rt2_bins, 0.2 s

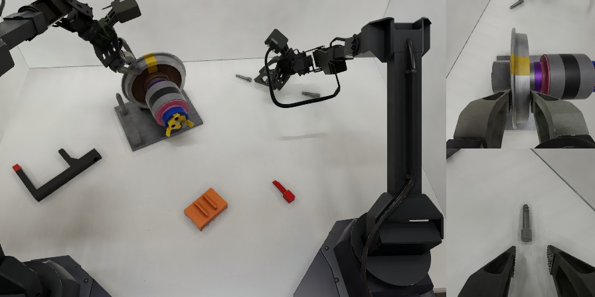R 589 -218 33, 47 62 -63, 79 -61 -1, 30. L 514 124 182, 13 -47 -87, -95 -30 1, 23. Camera -119 -3 715, 56 -8 -83, -15 -99 -1

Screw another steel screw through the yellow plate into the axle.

0 132 132 124 128 128 128 140 127 127 129 126 129 129 253
